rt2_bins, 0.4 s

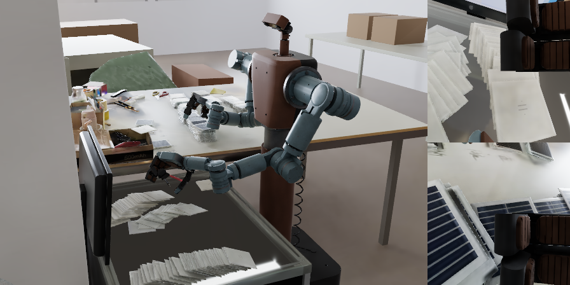R 280 -425 156, 56 -2 -83, 47 83 29, 145, tips -79 -43 124, -125 -204 91, -100 -217 86, -14 -81 62, 5 -92 53. L 554 121 55, 43 33 -84, 70 -71 8, 113, tips -78 58 117, -104 185 107, -79 196 104, -12 83 61, 8 92 53. Camera 942 1738 838, -32 -88 -34, -94 34 0

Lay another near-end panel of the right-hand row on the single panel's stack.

0 128 128 128 128 128 128 2 128 128 128 128 128 128 128 128 128 128 128 128 128 128 128 136 131 126 129 126 133 53 128 128 128 128 128 128 128 128 128 128 128 128 128 128 128
